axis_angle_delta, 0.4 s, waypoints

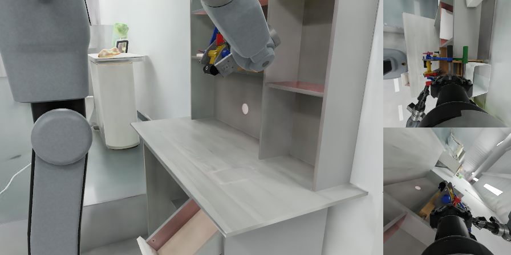R 534 -28 389, 34 94 0, -56 21 80, 0. L 614 81 571, 37 -5 -93, 93 1 37, 10. Camera 25 -881 410, 38 88 -28, 92 -40 0

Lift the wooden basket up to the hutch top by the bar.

right position: 0.0 0.0 0.0
left position: 0.0 0.0 0.0; rotation: 0.48 -0.88 -0.08 0.2; gripper: 2.5
